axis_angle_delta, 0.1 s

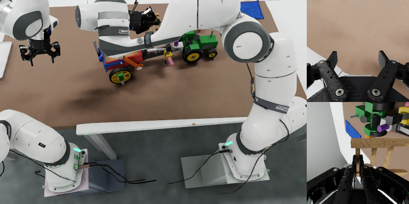R 460 -39 272, 42 -77 -48, -3 51 -86, 7. L 339 459 184, -9 33 -94, 39 -86 -34, 78. Camera -235 17 914, 44 -3 -90, -6 -100 0

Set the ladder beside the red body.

right position: 0.5 1.0 -1.2; rotation: -0.37 0.92 0.11 5.4; gripper: 0.0
left position: 0.0 0.0 0.0; rotation: 0.28 0.20 -0.94 0.1; gripper: 7.8
